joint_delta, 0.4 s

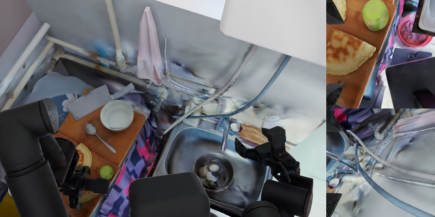R joints 22 -9 -28 -152 9 68 53, 371 -326 205, 77 24 -60, 28 -96 -2, 103. L joints -133 11 168 -139 62 4 16, 232 296 85, 6 0 -100, -98 21 -6, 102. Camera 0 0 1252, 43 -2 -90, -7 -100 -1

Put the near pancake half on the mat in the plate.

L508514512506499509494501
